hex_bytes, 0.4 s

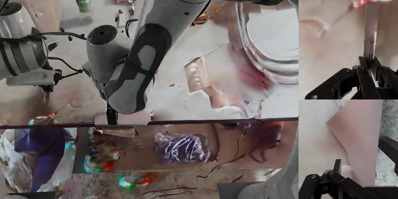R -91 783 451, 1 100 -2, 0 -2 -100, 88. L -338 799 555, 1 100 0, -100 1 -6, 17. Camera 833, 2 84 54, 100 -3 0

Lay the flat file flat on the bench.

8007FB8B18227EF7F800A7FF803822800800800FF1
